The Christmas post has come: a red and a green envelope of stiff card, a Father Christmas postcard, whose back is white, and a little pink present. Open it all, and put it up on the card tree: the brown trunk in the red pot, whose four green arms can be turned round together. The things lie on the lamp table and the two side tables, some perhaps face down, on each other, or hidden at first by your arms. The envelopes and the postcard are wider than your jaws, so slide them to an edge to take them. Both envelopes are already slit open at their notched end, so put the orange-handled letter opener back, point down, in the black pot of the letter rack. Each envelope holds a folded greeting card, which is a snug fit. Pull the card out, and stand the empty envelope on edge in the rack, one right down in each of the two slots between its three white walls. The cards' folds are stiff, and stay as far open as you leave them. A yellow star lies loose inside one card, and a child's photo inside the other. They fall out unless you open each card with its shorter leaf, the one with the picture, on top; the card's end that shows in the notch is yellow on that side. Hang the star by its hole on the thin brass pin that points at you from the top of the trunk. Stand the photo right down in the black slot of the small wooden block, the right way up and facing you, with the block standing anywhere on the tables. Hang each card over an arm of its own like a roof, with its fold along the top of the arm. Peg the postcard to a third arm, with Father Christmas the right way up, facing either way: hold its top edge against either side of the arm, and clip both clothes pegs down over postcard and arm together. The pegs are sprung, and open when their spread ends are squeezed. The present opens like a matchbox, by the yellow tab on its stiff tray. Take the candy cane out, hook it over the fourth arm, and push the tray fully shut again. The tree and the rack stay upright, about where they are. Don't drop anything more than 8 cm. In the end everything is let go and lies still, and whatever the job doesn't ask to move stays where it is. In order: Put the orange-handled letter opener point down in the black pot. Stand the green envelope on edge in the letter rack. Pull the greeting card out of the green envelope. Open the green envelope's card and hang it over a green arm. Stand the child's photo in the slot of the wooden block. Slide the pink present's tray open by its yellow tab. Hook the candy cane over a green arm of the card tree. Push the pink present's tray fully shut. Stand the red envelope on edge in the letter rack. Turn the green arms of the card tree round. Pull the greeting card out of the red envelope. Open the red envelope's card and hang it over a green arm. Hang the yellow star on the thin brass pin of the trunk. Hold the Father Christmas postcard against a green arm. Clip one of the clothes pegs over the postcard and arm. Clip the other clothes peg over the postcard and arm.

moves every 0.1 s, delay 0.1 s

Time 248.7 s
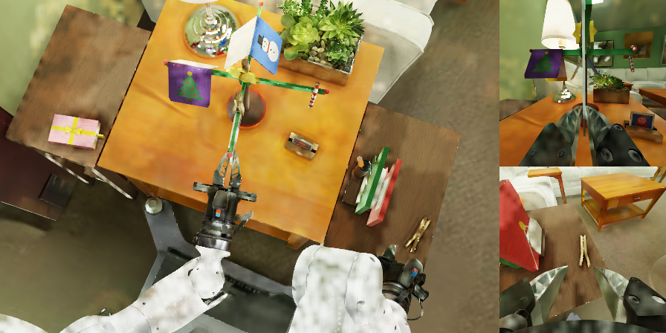C577 R592824269541571558580502440054e531702252 L489804330519494598598500481003e425757222

R505503500498497497500
R504502501
hold
R500500502
